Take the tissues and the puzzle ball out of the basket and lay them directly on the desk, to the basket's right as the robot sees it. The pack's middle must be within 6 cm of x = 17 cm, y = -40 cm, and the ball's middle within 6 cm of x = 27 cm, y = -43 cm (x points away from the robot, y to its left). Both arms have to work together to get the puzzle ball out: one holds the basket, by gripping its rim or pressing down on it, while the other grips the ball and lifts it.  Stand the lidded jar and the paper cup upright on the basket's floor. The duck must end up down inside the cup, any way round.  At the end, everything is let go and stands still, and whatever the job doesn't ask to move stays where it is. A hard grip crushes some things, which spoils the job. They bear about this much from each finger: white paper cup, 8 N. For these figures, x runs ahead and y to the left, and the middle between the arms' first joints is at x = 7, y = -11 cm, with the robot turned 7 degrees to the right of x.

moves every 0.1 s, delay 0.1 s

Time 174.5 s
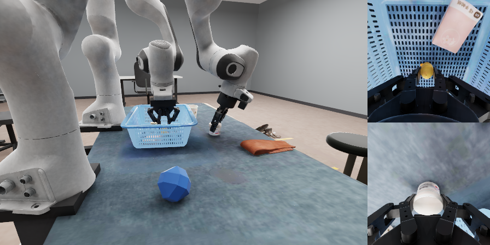C518 R532568438469594515457500410050e482433369 L479567438498597524401501490026e434408460

L495499499
L495500499
L495500499
L496500499
L496500499
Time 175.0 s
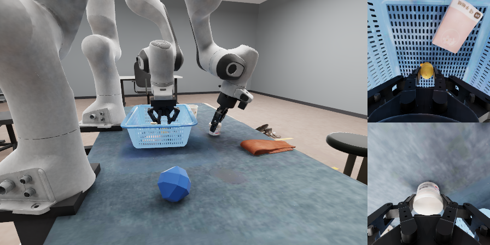C518 R532568438469594514457500410050e482433369 L479567438498597524401500489026e433408460

L496500500
L496499500
L496500500
L496489500
L496479501
L498467505500496499490
L502455512502491496490
L505449523503485493490
L506448530503481491490
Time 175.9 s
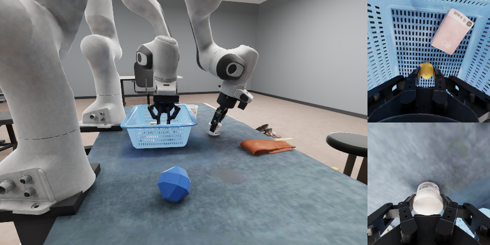C518 R532568438469594514457500410050e482433369 L479560436491598519402495479026e425406460

L505452537503478491490
L502457541502476492490
R500490501 L501463543501475493490
R500479501 L500468544501474493490
R498465499500497500490 L501473543501474493490
